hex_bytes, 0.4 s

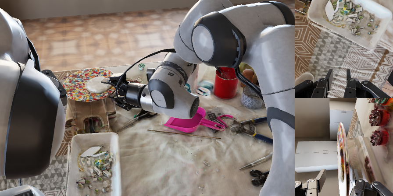R -142 798 1032, -82 21 54, 17 98 -12, 54. L -294 704 677, 1 100 0, 53 0 -85, 30. Camera 887, 0 63 77, 100 0 0

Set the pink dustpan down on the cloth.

8017FF7F88087FF80E4D3800800800800800800A87
